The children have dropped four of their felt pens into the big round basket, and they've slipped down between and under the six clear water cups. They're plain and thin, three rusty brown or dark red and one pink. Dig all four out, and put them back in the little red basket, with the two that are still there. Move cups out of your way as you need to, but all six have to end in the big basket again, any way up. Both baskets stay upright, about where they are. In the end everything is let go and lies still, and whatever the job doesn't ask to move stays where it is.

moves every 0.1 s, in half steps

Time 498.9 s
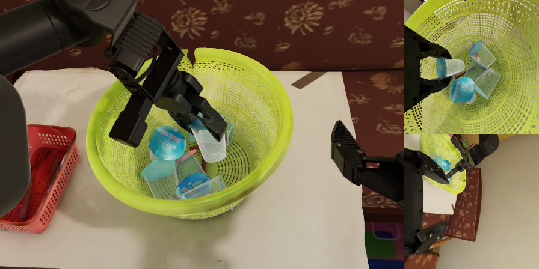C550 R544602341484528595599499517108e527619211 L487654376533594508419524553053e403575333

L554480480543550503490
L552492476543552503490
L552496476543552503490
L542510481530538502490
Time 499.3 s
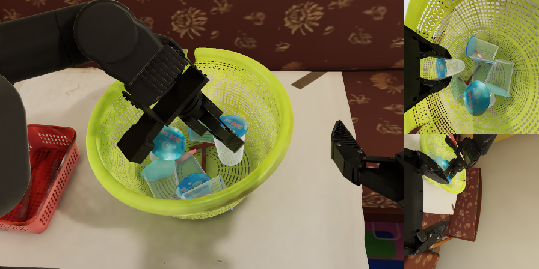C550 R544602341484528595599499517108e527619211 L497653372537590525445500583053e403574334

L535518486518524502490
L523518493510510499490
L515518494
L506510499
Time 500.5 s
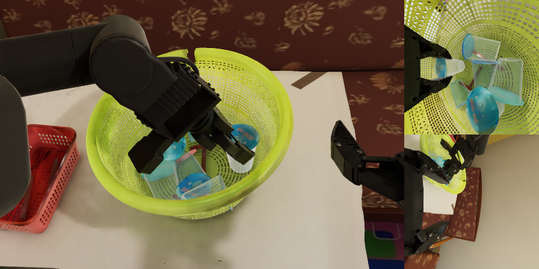C550 R544602341484528595599499517108e527619211 L501657370539588527451495587053e405575333

hold
hold
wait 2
L500496500500500500520
L498494498500500500520
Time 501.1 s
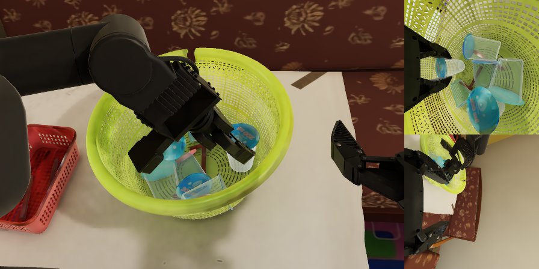C550 R544602341484528595599499517108e527619211 L501657370539588528451495587054e405575333

L491480495505510505518
L483470490509520511508
L469450490522536519500
L457440491531548525500
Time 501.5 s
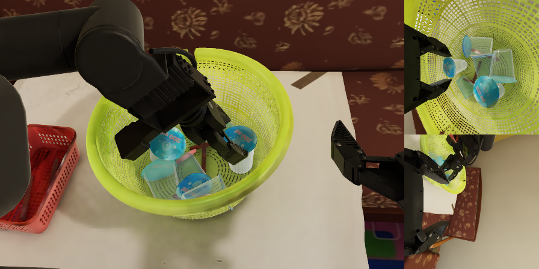C550 R544602341484528595599499517108e527619211 L497649368537588530469481593072e403567335

L444454517533554526500
L430474540531552527500
L427496549527540523500
L441504543520532520500
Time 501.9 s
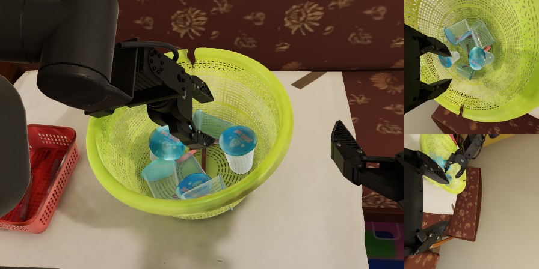C550 R544602341484528595599499517108e527619211 L486643376534587536505460591072e396554335

L457510527512522515500
L470506520509514509500
L483506508504506504500e488504499
L490506503e494510501
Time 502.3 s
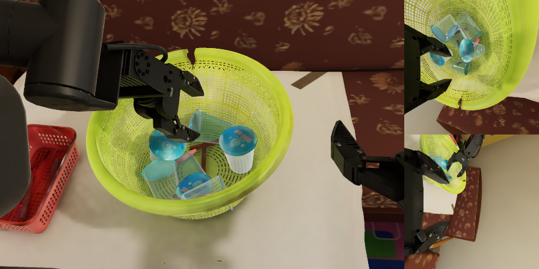C550 R544602341484528595599499517108e527619211 L482643379533586539514455588072e393551335

L496508496
L498506496
L496506498
L496506498
L498504498
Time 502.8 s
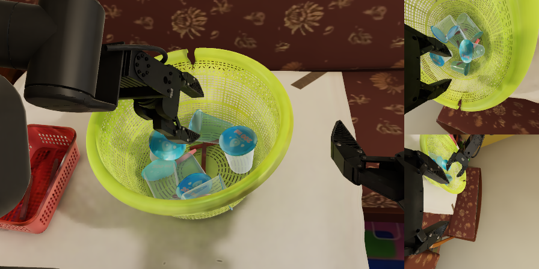C550 R544602341484528595599499517108e527619211 L482644379533586538514455588072e393552335

L498504498
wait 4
L505516505502508502500
L511532511504516504500
L516552516505520505500
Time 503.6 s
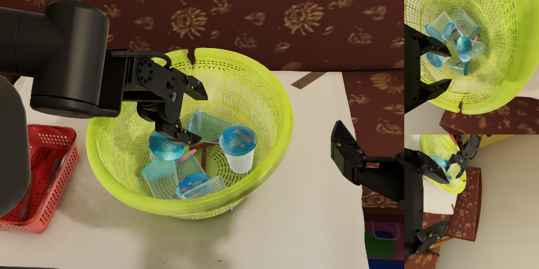C550 R544602341484528595599499517108e527619211 L483648381535586537522454586072e395554335

L520562520504520504500
L518562520502510502500
L516560520
L518544514
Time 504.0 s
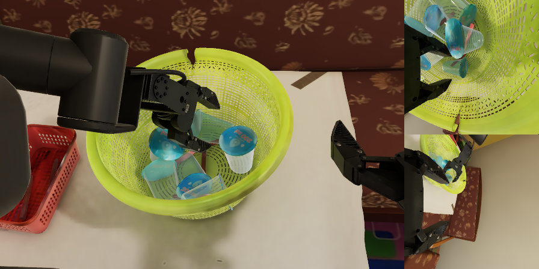C550 R544602341484528595599499517108e527619211 L487659385536586537528453583072e400560335

L513534511e516540496
L509524509e508536497
L509520505
L508508503
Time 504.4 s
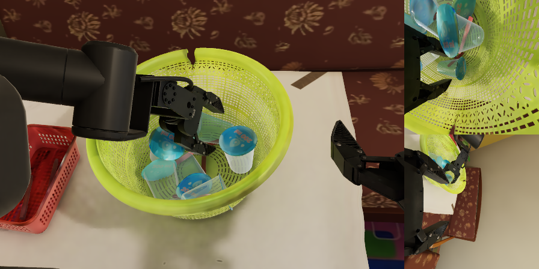C550 R544602341484528595599499517108e527619211 L489664386536586537528453584072e402565335

L504504502
hold
hold
hold
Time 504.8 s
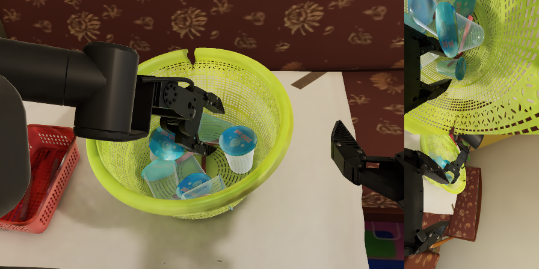C550 R544602341484528595599499517108e527619211 L489664386536586537528453584072e402566335

L502498500500500500460
L502498500500500500460
L500498500500500500460
L500500500500500500460
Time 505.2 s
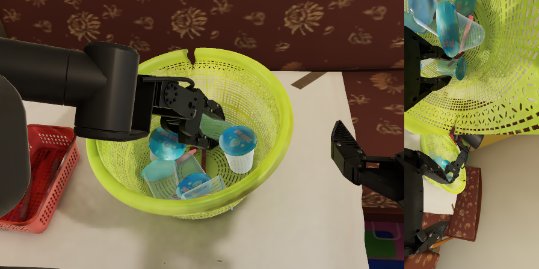C550 R544602341484528595599499517108e527619211 L489664387536586537528453584046e402566335

L500500500500500500460
L500500500500500500460
L500500500500500500460
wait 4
L493484493496502504490
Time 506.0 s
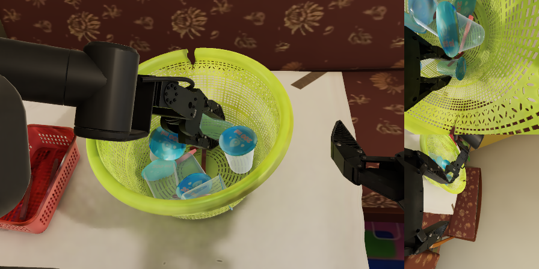C550 R544602341484528595599499517108e527619211 L489664386536586536528453584045e402564335

L486468486493504509490
L478442481489508513490
L471424479488510518490
L470414481490510517490
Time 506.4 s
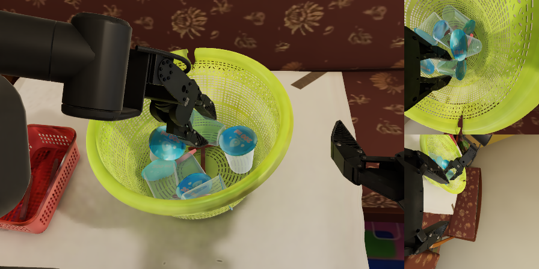C550 R544602341484528595599499517108e527619211 L484654380528593525538465586045e401555335

L469414479490510517490e487436495
L467416478488510518490e487442493
L471416475488510518490
L464426470488512518490
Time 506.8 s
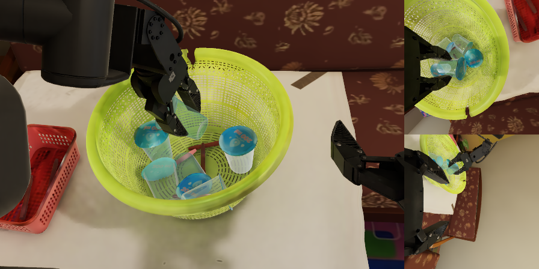C550 R544602341484528595599499517108e527619211 L478641374518597514547479586045e400544334

L457436461488512520490
L444466448484512522490
L441486443484514522490
L446520454490508515490
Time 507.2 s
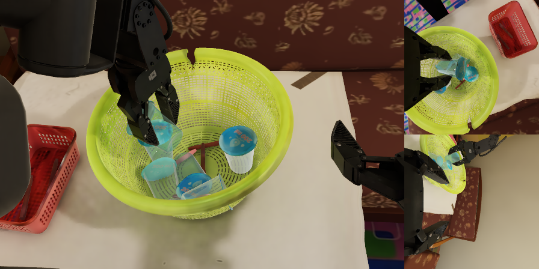C550 R544602341484528595599499517108e527619211 L466634362502600501557498582045e397535332

L460540466495504509490e479524507
L471556479e479540511
L482562482
L489546491
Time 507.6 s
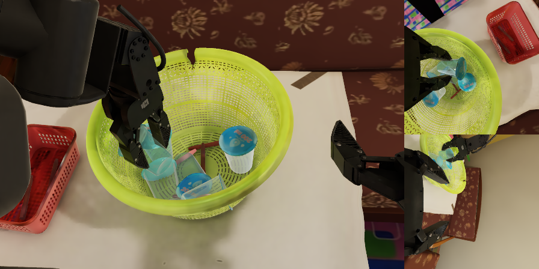C550 R544602341484528595599499517108e527619211 L461645358500600499558501581045e395540334

L489530495
L498512500
L498504502
L500500504
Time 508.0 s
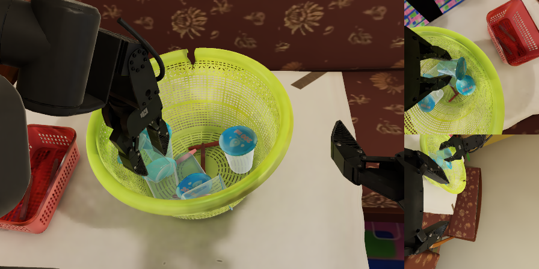C550 R544602341484528595599499517108e527619211 L460647357499600499558501581045e395542334

L500500504
L500500504
L500498504
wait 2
L500496502502500500518
L500494502502500500518
L502474500500500500516
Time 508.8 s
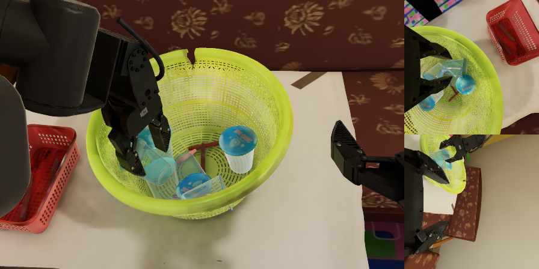C550 R544602341484528595599499517108e527619211 L460647357500600500558501581056e395542334

L500458500500500500507
L507434507500496498500e487476493
L512420515500490496500e489472491
L523440523502464486500
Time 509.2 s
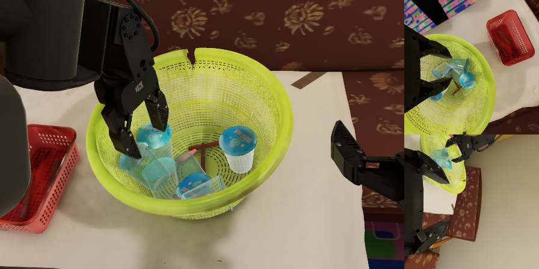C550 R544602341484528595599499517108e527619211 L461636359501600499556500583062e393537333

L525466525504440479500
L527488525501434478500
L536494528499434476500
L536500528499434474500
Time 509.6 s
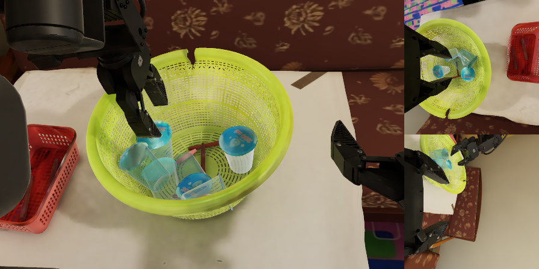C550 R544602341484528595599499517108e527619211 L467631366515599507513491599062e392545334

L535506526499434474500
L535512520497434474500e506574503
L534518514495432474500e500556500
L536534530498448482500
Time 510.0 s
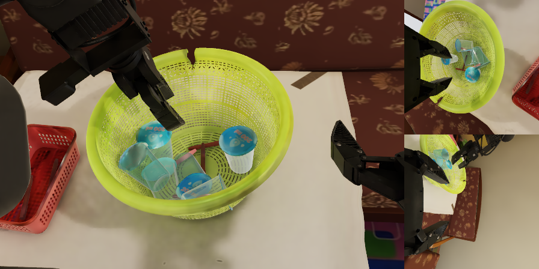C550 R544602341484528595599499517108e527619211 L474632373526595519464492593062e393560335

L539556538499462488500e524534499
L533568522497484494500e528520499
L520564514
L511548507
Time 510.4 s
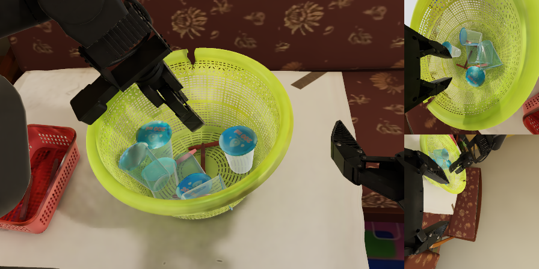C550 R544602341484528595599499517108e527619211 L479643379528593522452494588062e397564335

L510534499
L506516497
L502508496
L502504496
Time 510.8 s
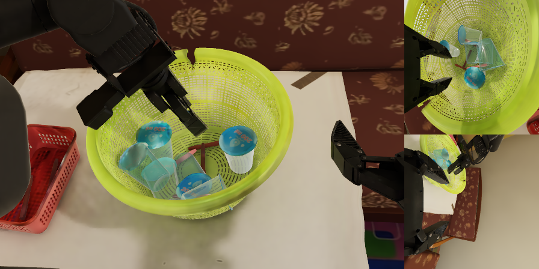C550 R544602341484528595599499517108e527619211 L480646379528594522452494588062e398566335

L502504496
L502504496
L502504496
hold
hold
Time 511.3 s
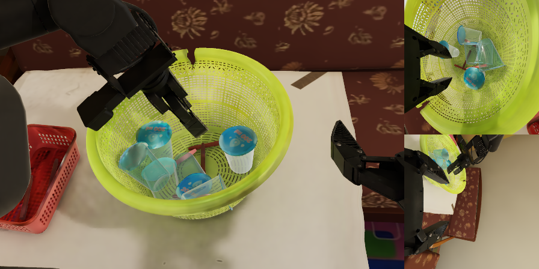C550 R544602341484528595599499517108e527619211 L480647378528594521452494588062e399566335

hold
hold
L504514504500508500463
L509526505502514500463
L514546512504520500471
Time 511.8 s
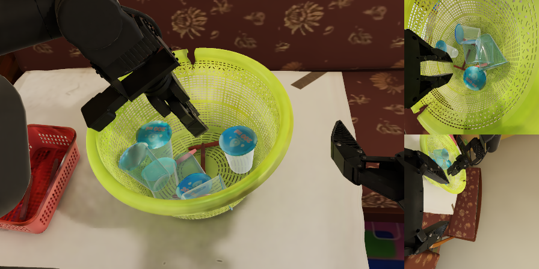C550 R544602341484528595599499517108e527619211 L482651379530593520459494591032e400567335

L520560514506526499489
L516562512504516502500
L511554507
L507536507
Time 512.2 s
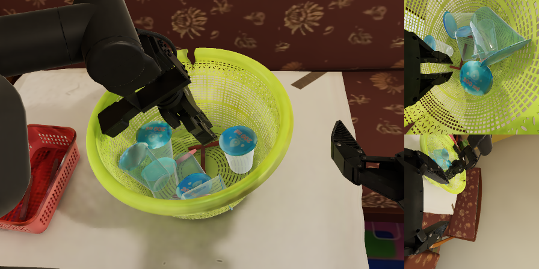C550 R544602341484528595599499517108e527619211 L486661381532593519468492594026e404570334

L503524506
L500510504
hold
hold
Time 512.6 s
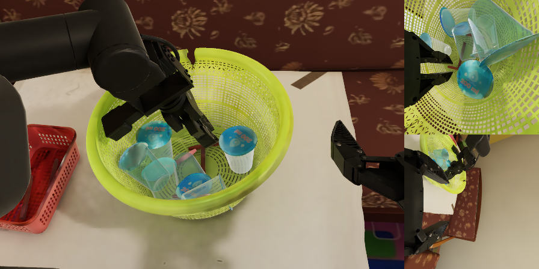C550 R544602341484528595599499517108e527619211 L486663382532593519468492594026e405571334

hold
L500504504500498500500
L501508506500496500500
L503512506500494500500
L502508504
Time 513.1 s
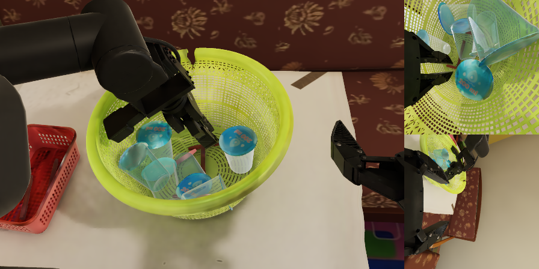C550 R544602341484528595599499517108e527619211 L486665383531593520466491594026e406572334

L504508502
L504508504
L502508502
L502510502
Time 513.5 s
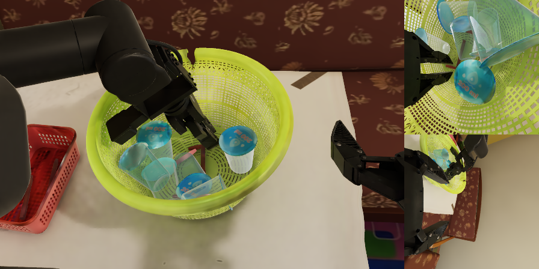C550 R544602341484528595599499517108e527619211 L487666383531593520465492593026e407573333

L502512504
L502510502
L502510502
L502510504
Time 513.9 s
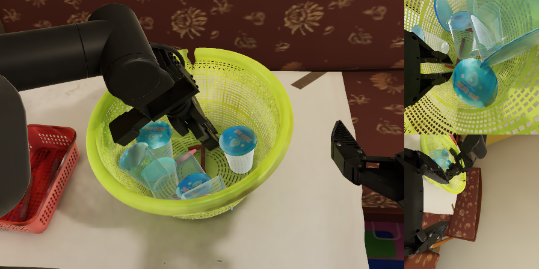C550 R544602341484528595599499517108e527619211 L488668383531593520465492593026e409574333

L502510502
L500506502
L500500500
hold
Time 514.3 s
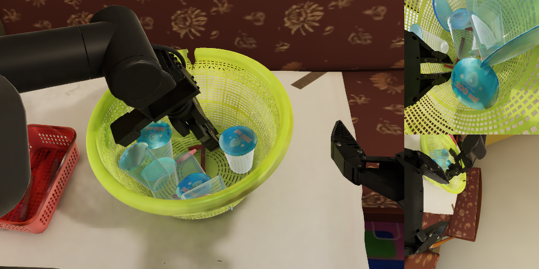C550 R544602341484528595599499517108e527619211 L488669383531593520465492593026e409574333

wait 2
L500502500500500500494
L500504500500500500494
L500504500500500500489
L498504502500500500489
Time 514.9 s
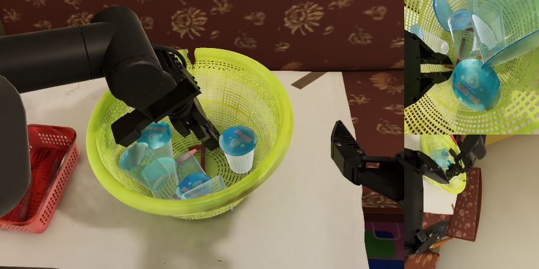C550 R544602341484528595599499517108e527619211 L488669383532593519465492593018e409574333

L496504502500500500489
L494504503500498502491
L494504503500498502493
L494504503500498502494
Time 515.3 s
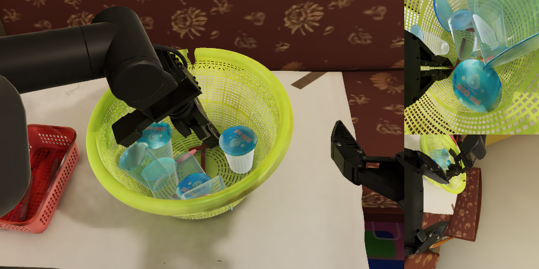C550 R544602341484528595599499517108e527619211 L489669383532593519465492593008e410574333

L494504503500500500495
L492504503500500500495
L492504503500500502495
L494504503500498502504
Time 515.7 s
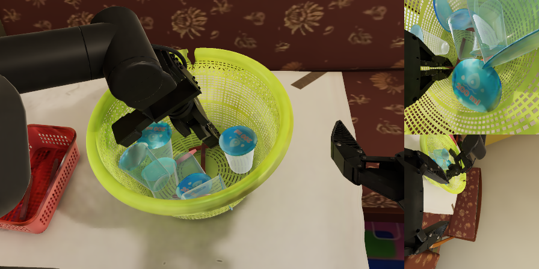C550 R544602341484528595599499517108e527619211 L489669383532593519465493594008e409574333

L494504503
L492504503
L492504503
L508496503502500496490
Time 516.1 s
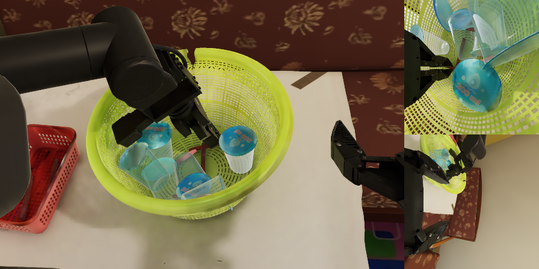C550 R544602341484528595599499517108e527619211 L489669383532593520465492593008e409574333

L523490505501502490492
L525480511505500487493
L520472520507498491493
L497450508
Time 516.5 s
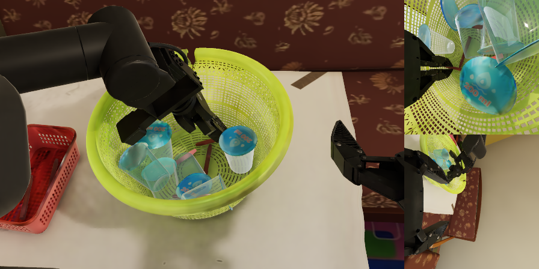C550 R544602341484528595599499517108e527619211 L492665385538590522465492593008e407574333

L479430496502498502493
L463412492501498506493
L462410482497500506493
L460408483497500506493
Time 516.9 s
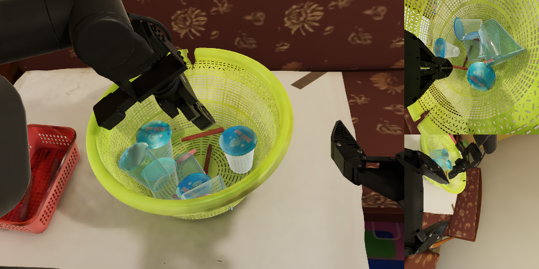C550 R544602341484528595599499517108e527619211 L486653382534592521464492593003e401567335

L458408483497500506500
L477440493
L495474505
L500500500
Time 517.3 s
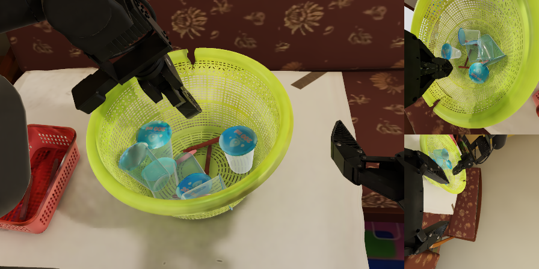C550 R544602341484528595599499517108e527619211 L481642380531593519465492593000e397561335

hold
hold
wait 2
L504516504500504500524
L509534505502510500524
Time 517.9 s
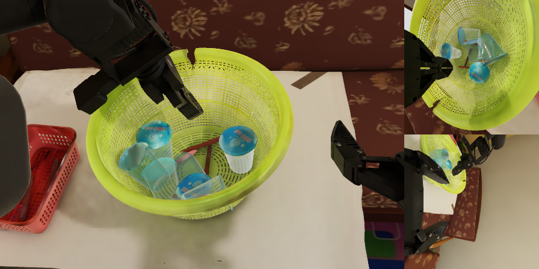C550 R544602341484528595599499517108e527619211 L482642380532593519466492594003e397561335

L515564508502514500520
L521584510502516500508
L519580508500508502500
L515568506
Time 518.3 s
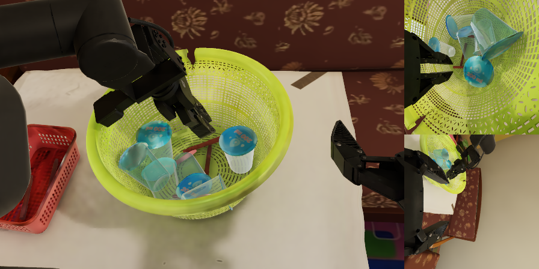C550 R544602341484528595599499517108e527619211 L486657382534592518474491596023e402567335

L515544506
L508530503
L504512504
L500504502
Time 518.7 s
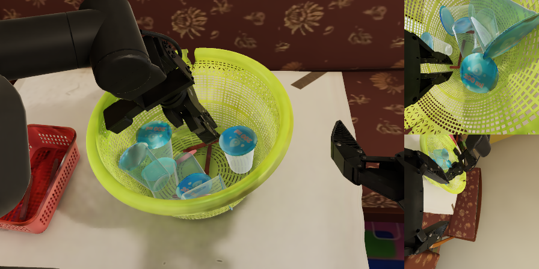C550 R544602341484528595599499517108e527619211 L487662383533593518474491596023e406570334

L500502500
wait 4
L502508502
L506516501
L508522499
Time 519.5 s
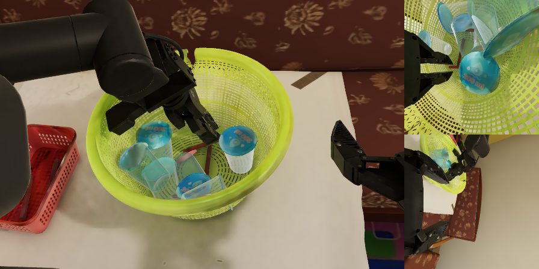C550 R544602341484528595599499517108e527619211 L488664384533592518474491596023e407571334

L508524499
L506520501500502500500
L504518502
L500510502
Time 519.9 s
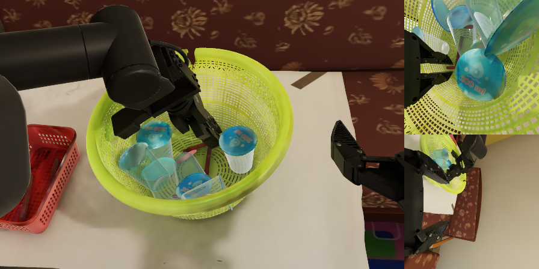C550 R544602341484528595599499517108e527619211 L489668384534592518475491596023e409573333

L500504498
hold
hold
hold
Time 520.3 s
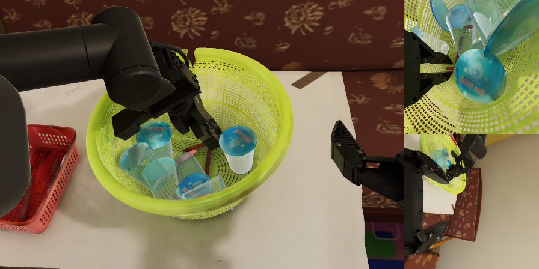C550 R544602341484528595599499517108e527619211 L489668384534593518475491596023e409573333

L500500500500500500476
L500500500500500500476
L500500500500500500484
L500500500500500500495
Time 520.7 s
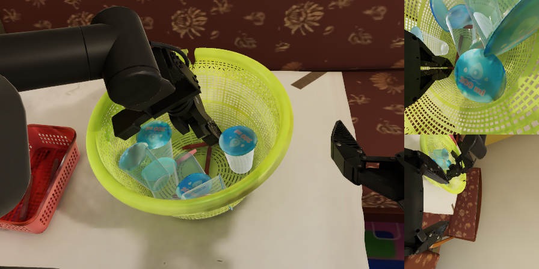C550 R544602341484528595599499517108e527619211 L489668384534593518475491596006e409573333

L500500500500500500495
L500500500500500500495
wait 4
L496484498
L492468497
L492452501
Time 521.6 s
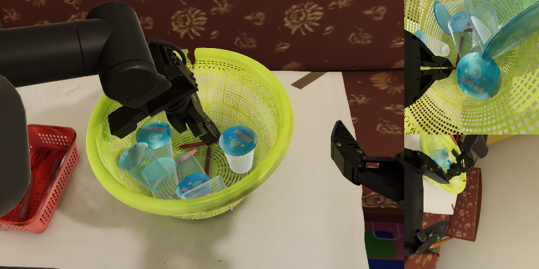C550 R544602341484528595599499517108e527619211 L488666383533593517475491596006e408572333

L492446501
L490428499
L488412497
L488402499
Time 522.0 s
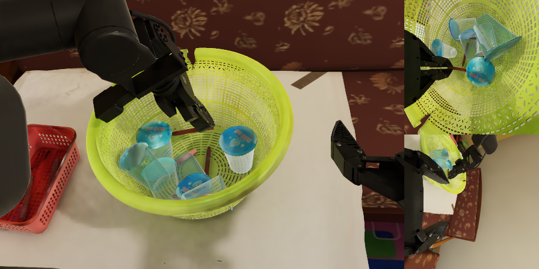C550 R544602341484528595599499517108e527619211 L486654381533593517475491596006e403565335

L488404497
L492440501
L500476504
hold
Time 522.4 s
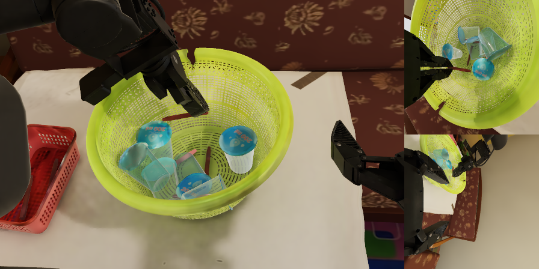C550 R544602341484528595599499517108e527619211 L484642381534593518475491596006e399558336

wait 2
L490486499500496500495
L477472497500492500495
L455438495500486500495
L439416493498480502495
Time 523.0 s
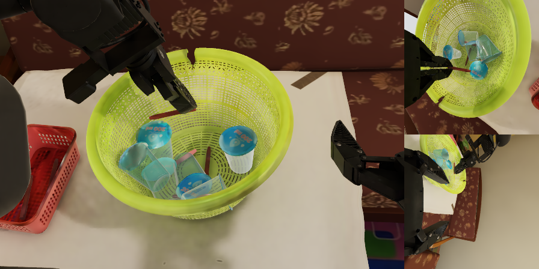C550 R544602341484528595599499517108e527619211 L477635379531593519467491594006e394556335

L421404493498476502495
L410408492498474502495
L395424494500472502495e413444480
L386440493500472502495e406440471
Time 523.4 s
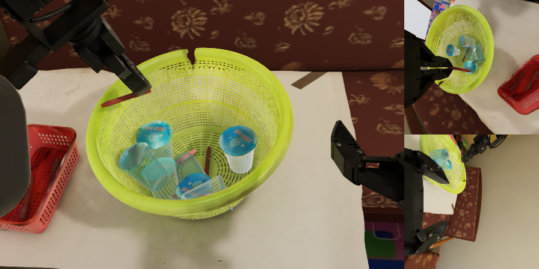C550 R544602341484528595599499517108e527619211 L459619376525594522450493586005e379549333

L369464497500472504495
L369482495498474504495
L368506493498474504495
L372520491498472504495
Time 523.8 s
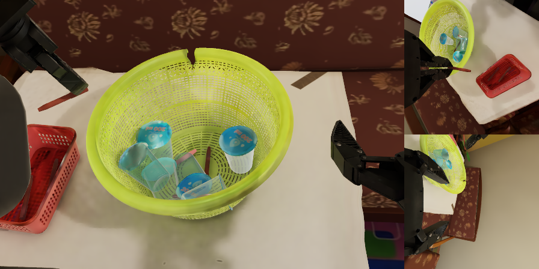C550 R544602341484528595599499517108e527619211 L432617375518595526435492575005e361545325

L380546490496470502495
L388564491496470502495e428522452
L404592487496472504495e443534458
L418606490496472504495
